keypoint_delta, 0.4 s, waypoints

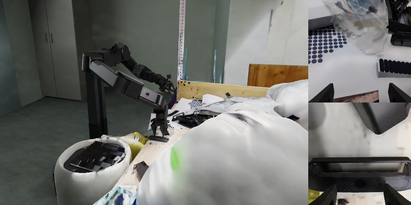R 31 759 1512, -6 99 -15, 94 1 -35, 51. L 139 661 2055, 66 50 -55, -64 0 -77, 59. Camera 795, 0 34 94, 100 0 0

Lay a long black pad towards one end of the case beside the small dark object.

R516473534498501510504501501 L500500500497500496503500503
